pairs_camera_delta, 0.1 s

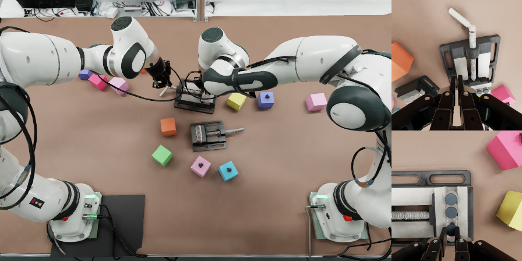R 56 -174 1079, 1 36 93, 98 18 -8, 15. L -115 -200 1022, 30 34 89, 34 -91 23, 6. Camera 1035, -1 -36 -93

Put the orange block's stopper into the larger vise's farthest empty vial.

R: position x=+1 y=+0 z=+0 rotation rx=+0.1 ry=+0.0 rz=-0.1 | L: position x=+7 y=-3 z=+19 rotation rx=+0.1 ry=-5.9 rz=+4.3 grip=+14
